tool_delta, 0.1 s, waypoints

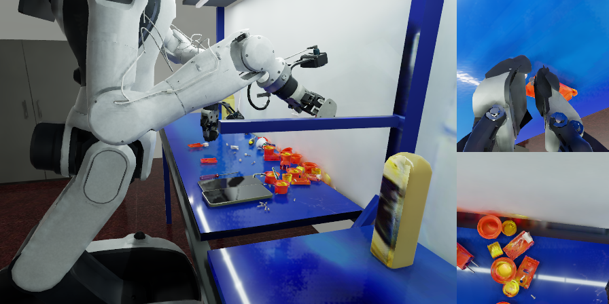R 231 135 778, 76 59 29, 38 -3 -92, 120. L -74 288 1124, -8 100 2, -47 -2 -88, 3. Camera 324, 0 29 96, 100 -1 0

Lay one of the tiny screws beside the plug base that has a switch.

L484533508496498467497
